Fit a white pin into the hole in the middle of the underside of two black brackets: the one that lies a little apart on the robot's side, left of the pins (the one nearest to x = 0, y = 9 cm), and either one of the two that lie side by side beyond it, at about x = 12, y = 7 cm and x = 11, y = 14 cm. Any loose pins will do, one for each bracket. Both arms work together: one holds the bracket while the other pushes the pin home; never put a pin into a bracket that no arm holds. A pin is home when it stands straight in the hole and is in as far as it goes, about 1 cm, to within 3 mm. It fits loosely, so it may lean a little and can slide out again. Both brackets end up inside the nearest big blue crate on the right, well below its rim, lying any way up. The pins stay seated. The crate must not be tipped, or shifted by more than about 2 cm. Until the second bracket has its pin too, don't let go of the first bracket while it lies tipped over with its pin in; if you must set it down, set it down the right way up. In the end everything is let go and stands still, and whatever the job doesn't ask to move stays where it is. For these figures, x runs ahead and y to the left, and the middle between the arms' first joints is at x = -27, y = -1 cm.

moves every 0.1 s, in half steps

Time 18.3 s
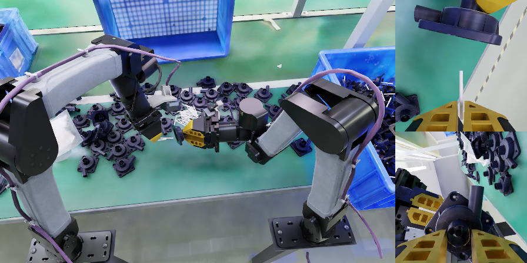C557 R491646346400507501507598481016 L473642339531589467554454429001

L524504508500502498499
L519506509
L517512509
L517518511
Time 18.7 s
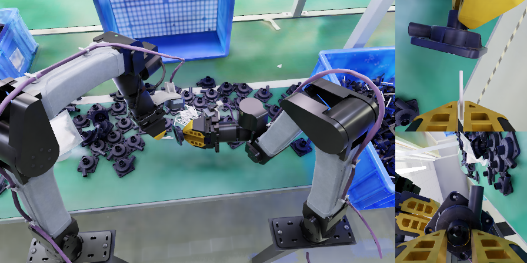C557 R491646346400507501507598481016 L476640340533589469552455428001

L519522511
L517526509494498504500
L513528511494498504500
L509528511494498504499
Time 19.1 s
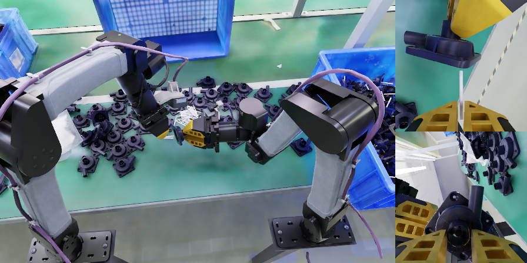C557 R491646346400507501507598481016 L478639340533589469552455427001

L507528510494498504500
L505528510494498504500
L505528510494498504500
L505528510494498504499
